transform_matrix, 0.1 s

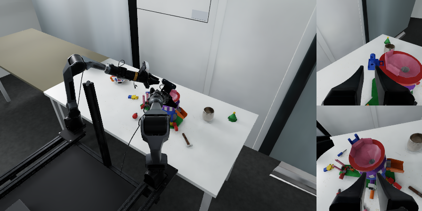R 319 -132 239, 77 23 -60, 7 -96 -28, 16. L 429 17 240, 68 -64 -35, -70 -71 -6, 19. Camera -458 -636 948, 63 45 -63, 59 -81 1
right matrix: 0.637 0.068 0.768 0.319 -0.171 -0.959 0.227 -0.132 0.751 -0.276 -0.600 0.239; gripper: 0.016
left matrix: 0.208 -0.700 0.684 0.429 -0.287 -0.712 -0.641 0.017 0.935 -0.063 -0.349 0.240; gripper: 0.019

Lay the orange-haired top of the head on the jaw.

right matrix: 0.638 0.066 0.767 0.319 -0.173 -0.959 0.226 -0.132 0.750 -0.277 -0.600 0.239; gripper: 0.017
left matrix: 0.264 -0.623 0.736 0.445 -0.387 -0.768 -0.511 0.048 0.884 -0.149 -0.444 0.223; gripper: 0.018
